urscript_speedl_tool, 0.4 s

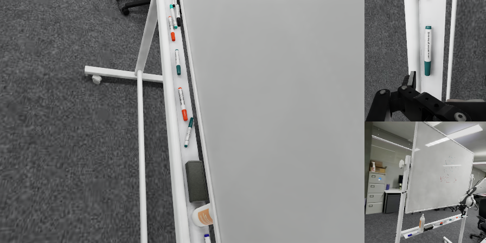R 276 566 666, -36 93 -4, 93 36 9, 94. Camera 708, 27 84 48, 95 -31 0

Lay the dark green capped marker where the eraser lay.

halt
